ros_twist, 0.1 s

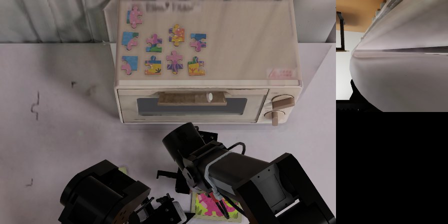R 325 -73 19, 16 -3 -99, 19 98 1, 20. L 262 -49 12, 40 -84 -37, 90 43 1, 0. Camera 7 3 1112, 41 -1 -91, -3 -100 0

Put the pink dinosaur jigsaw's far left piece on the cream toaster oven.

right_twist: {linear: {x: 0.000, y: 0.000, z: 0.000}, angular: {x: 0.00, y: 0.00, z: 0.00}}
right_gripper: {position: 0.020}
left_twist: {linear: {x: 0.000, y: 0.000, z: 0.000}, angular: {x: 0.00, y: 0.00, z: 0.00}}
left_gripper: {position: 0.000}
